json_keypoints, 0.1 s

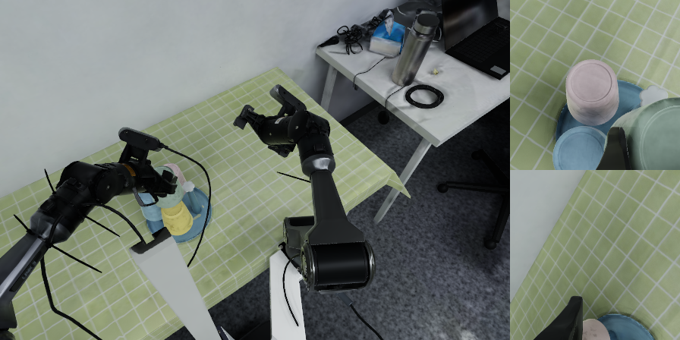R 235 -333 249, 71 4 -70, -58 -53 -62, 100. L 258 -88 250, 32 -54 -78, -86 -51 0, 58. Camera -208 -3 878, 46 -34 -82, -59 -81 0
{"right": {"points": [149.5, -338.2, 332.8, 269.8, -301.5, 286.1, 200.2, -364.7, 211.4]}, "left": {"points": [220.0, -23.6, 344.0, 224.8, -108.0, 250.3, 291.6, -68.3, 250.2]}}

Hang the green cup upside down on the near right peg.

{"right": {"points": [149.5, -338.2, 332.9, 269.9, -301.5, 286.4, 200.3, -364.7, 211.5]}, "left": {"points": [225.5, -60.6, 328.8, 235.5, -143.5, 236.3, 292.9, -109.1, 235.9]}}
